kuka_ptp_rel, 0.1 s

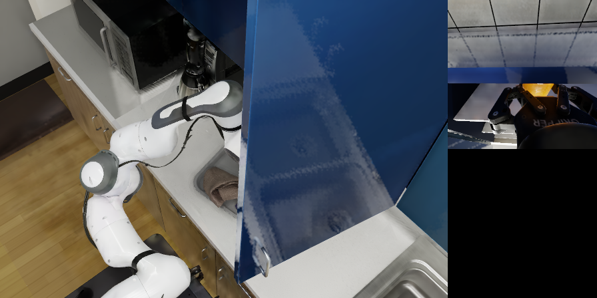R joints -97 -79 60 -115 157 145 -82, 666 35 720, 95 -4 31, 4 100 0, 70. Camera -109 -461 1658, 35 43 -83, 77 -63 0

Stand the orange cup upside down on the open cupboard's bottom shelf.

PTP_REL {A1 0.12, A2 0.03, A3 -0.05, A4 -0.13, A5 0.12, A6 -0.46, A7 -0.02}
GRIP(88.2)
